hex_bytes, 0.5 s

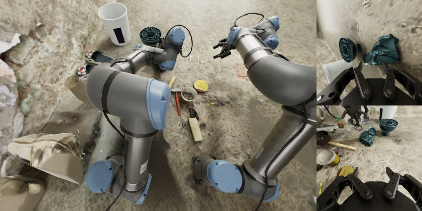R 386 601 663, -70 71 12, 17 0 99, 88. L 14 615 688, -24 80 55, 26 60 -76, 67. Camera 769, 0 92 40, 100 0 0

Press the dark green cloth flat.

80080080080080080000287182983685D7A08083EC
